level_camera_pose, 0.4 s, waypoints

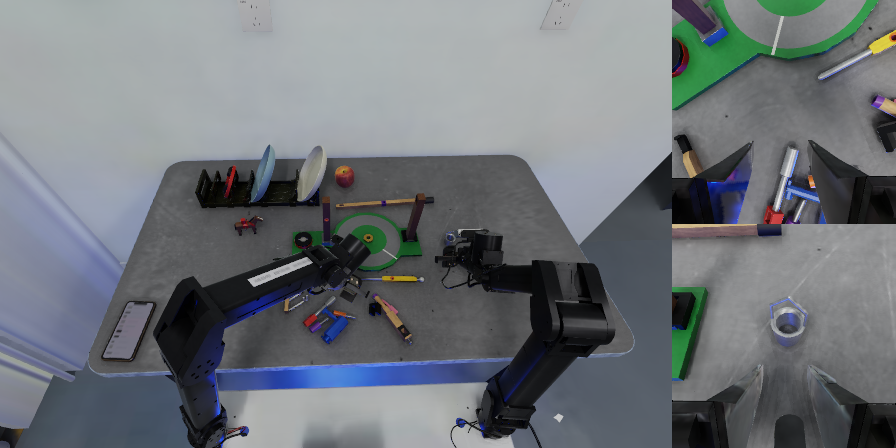R 358 803 553, -5 66 75, 100 2 5, 35. L 5 740 418, 5 90 44, 88 17 -45, 43. Camera 832, 1 78 63, 100 -1 0
R590701388495566575600502505035 L501685354505590544588517455043

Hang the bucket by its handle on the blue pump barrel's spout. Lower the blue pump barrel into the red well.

R590697391496561579600500505035 L503685344499599516581510443043
